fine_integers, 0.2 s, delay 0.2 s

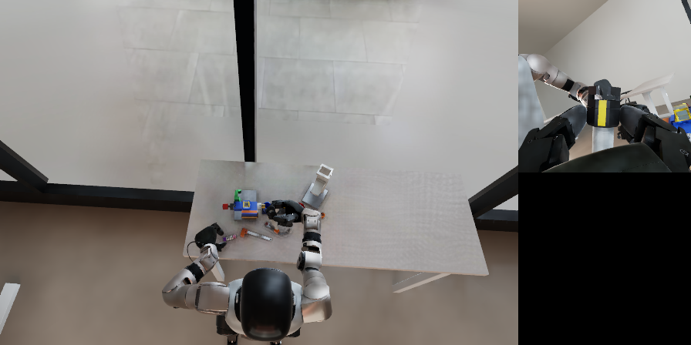R 322 -13 170, -40 85 33, 78 51 -37, 33, tips -12 62 129, -13 103 126, -47 42 59. L 263 179 27, 20 -47 -86, 94 33 3, 29, tips 7 65 124, 8 101 131, 45 42 56. Camera -99 14 1254, 48 3 -88, 6 -100 1
32154,-1338,17014,-8749,-9063,-6288,3252,-1219,6189,12876,-1298,10280,12625,-4739,4195,5903,26285,17930,2727,15477,21625,-3876,2871,686,6526,12449,790,10140,13107,4507,4182,5560

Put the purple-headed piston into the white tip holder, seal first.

32162,-1357,17012,-8769,-9061,-6307,1830,-1219,6190,12874,-1308,10316,12633,-4739,4195,5902,26406,17458,1410,15508,21584,-3936,3545,676,6564,12442,782,10107,13097,4507,4183,5554
